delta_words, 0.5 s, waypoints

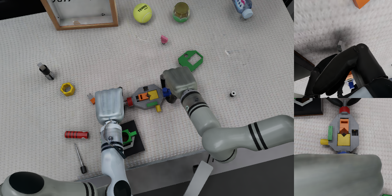R 66 756 276, -47 87 -14, -29 0 96, 28, tips -16 97 110, -32 121 134, -29 87 77, -41 86 60, -60 81 54. L -76 756 239, 44 85 28, -11 -26 96, 13, tips 14 97 106, 40 109 135, 36 84 80, 49 85 63, 64 81 53. Camera 770, 0 95 32, 100 0 0

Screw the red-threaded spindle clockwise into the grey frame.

R right 0 close 28i500500500 L right 0 tipaway 0 open 5t500500500l500500500
